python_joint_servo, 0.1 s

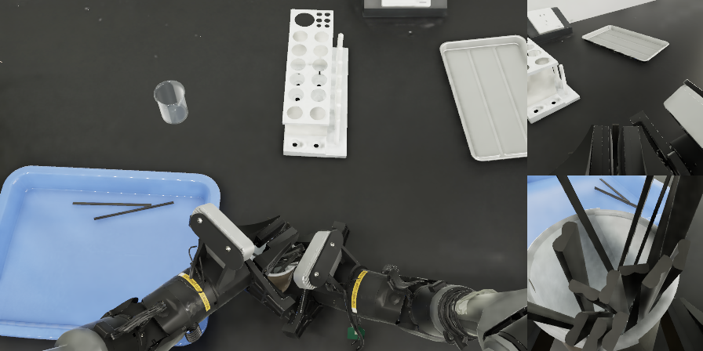R joints 31 119 -43 -44 -51 18, 311 22 44, 37 83 -41, 91 -41 -2, 54. L joints -36 96 -33 13 -41 -9, 322 15 142, 68 -67 -28, -70 -71 0, 3. Camera 5 -3 862, 48 5 -87, 4 -100 -4
right.servo_j([0.535, 2.070, -0.743, -0.765, -0.883, 0.317])
right.gripper.move(0.054)
left.servo_j([-0.631, 1.678, -0.573, 0.235, -0.713, -0.164])
left.gripper.move(0.003)

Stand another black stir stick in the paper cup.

left.servo_j([-0.631, 1.678, -0.573, 0.236, -0.713, -0.164])
left.gripper.move(0.016)
